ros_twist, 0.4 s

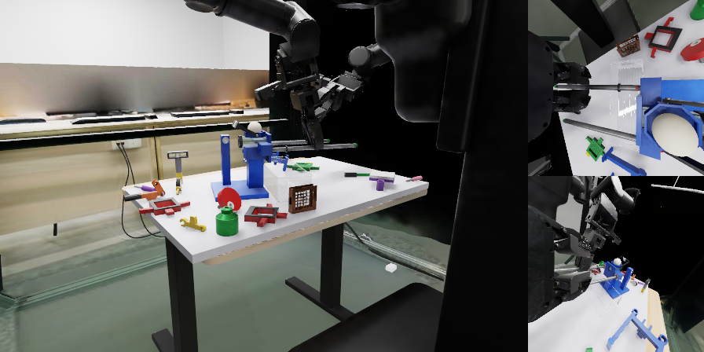R 408 -65 224, -21 93 -31, 41 -21 -89, 35. L 301 17 140, -11 -24 -96, 93 -37 -1, 12. Camera -407 690 313, 79 -55 -26, -57 -82 0

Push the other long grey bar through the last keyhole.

right_twist: {linear: {x: 0.000, y: 0.000, z: 0.000}, angular: {x: 0.00, y: 0.00, z: 0.00}}
right_gripper: {position: 0.036}
left_twist: {linear: {x: -0.003, y: 0.004, z: 0.007}, angular: {x: 0.00, y: 0.00, z: 0.00}}
left_gripper: {position: 0.000}
